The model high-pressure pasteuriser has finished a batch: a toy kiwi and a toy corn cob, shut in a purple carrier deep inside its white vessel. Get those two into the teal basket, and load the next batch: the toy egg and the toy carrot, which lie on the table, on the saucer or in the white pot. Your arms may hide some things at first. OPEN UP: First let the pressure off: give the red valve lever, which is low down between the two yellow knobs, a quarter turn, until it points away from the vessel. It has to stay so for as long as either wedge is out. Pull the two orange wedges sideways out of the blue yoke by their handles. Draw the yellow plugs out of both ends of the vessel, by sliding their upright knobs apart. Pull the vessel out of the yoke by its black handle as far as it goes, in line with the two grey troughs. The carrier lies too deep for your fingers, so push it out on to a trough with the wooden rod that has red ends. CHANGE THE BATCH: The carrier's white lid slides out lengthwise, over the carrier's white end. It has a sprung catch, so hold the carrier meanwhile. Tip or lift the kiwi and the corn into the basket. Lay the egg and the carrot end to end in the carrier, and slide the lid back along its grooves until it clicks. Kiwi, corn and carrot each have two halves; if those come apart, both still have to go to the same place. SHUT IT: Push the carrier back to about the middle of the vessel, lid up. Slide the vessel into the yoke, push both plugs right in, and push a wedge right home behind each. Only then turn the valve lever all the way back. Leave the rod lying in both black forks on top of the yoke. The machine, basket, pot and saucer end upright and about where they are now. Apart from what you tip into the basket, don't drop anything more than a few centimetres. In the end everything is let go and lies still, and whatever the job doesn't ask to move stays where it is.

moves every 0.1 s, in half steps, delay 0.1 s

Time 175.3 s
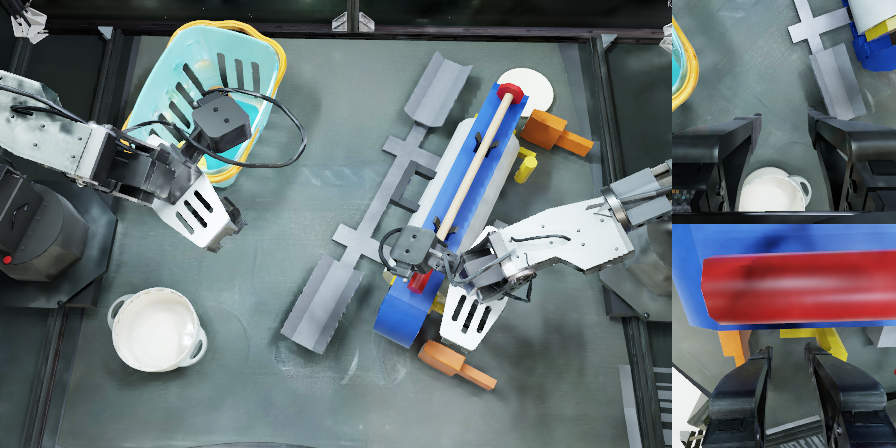C569 R540692292500600498546502589025 L466664313535593511434516573035

R506502524
R506502524
R506502524
R506502524
R506502524
R504502522
R502498493
R499494463
R496492440
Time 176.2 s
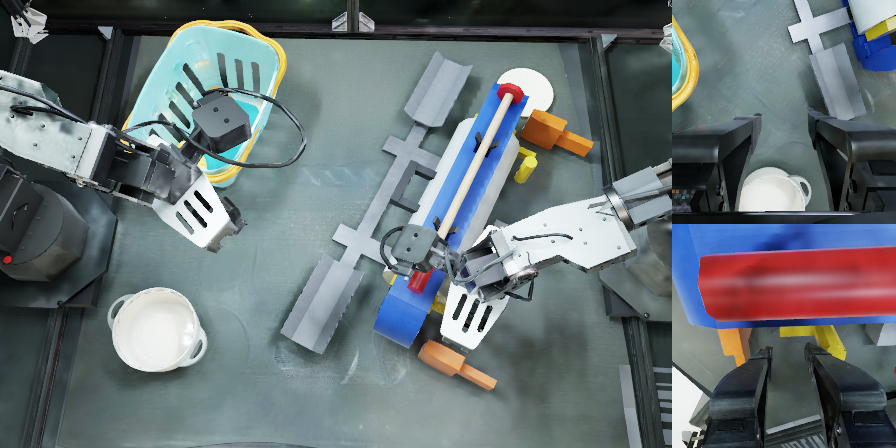C569 R540692292500600498548502588025 L466664313535593511434516573035

R510490421500498500507
R525492422498498501507
R530494431500500503505
R524494446
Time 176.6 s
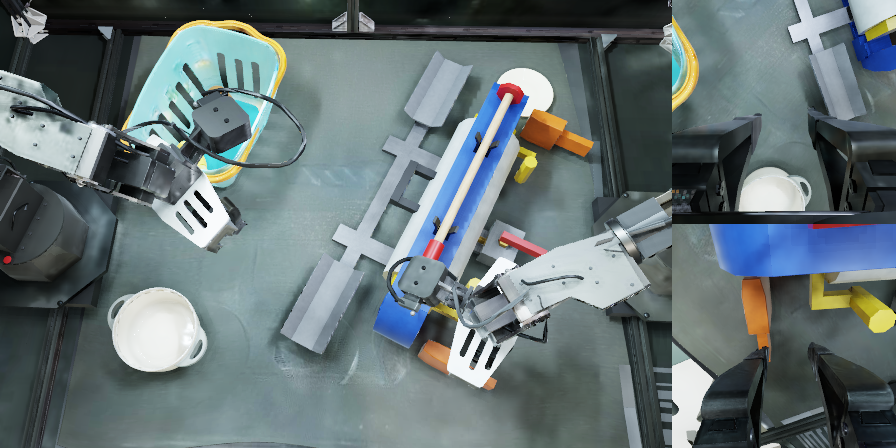C569 R543692281502600499549500587031 L466664313535593511434516573035

R516506462
R512518476
R509526483
R509526485
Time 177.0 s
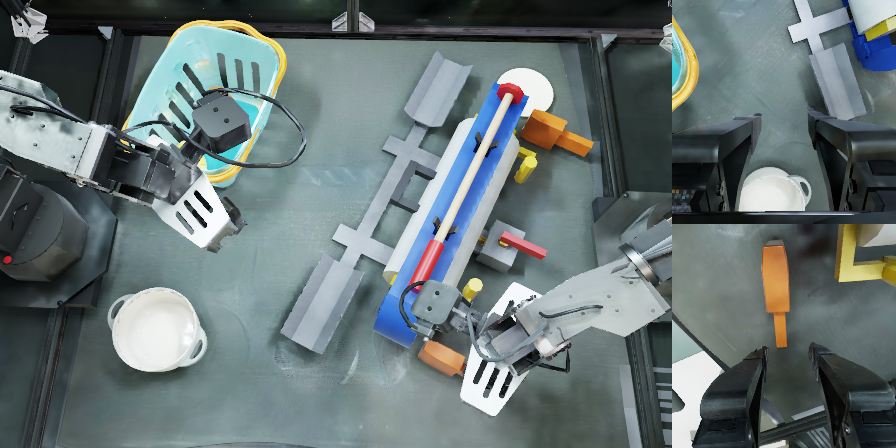C569 R546693275500600498550501587032 L466664313535593511434516573035

R509520488
R507520489
R508518491
R510518490
